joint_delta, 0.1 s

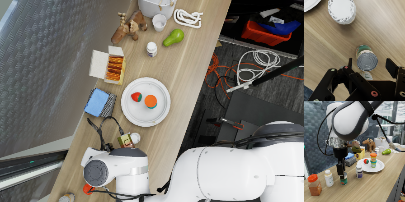R joints 12 28 11 -105 -7 133 -20, 599 240 69, -2 1 -100, -71 71 2, 73. Camera 502 80 1040, 6 -12 -99, -93 -38 -1

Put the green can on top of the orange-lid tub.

R504515495502491515505499
